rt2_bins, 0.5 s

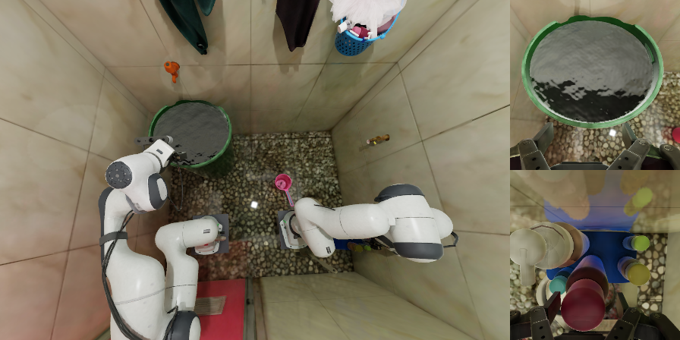R -104 -729 418, -1 -4 -100, -100 0 1, 74. L 351 340 812, 48 1 -88, 3 -100 0, 87. Camera 69 -5 1544, 25 -3 -97, -6 -100 2

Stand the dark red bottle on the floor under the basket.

0 128 128 128 128 127 128 205 128 128 128 128 128 128 1
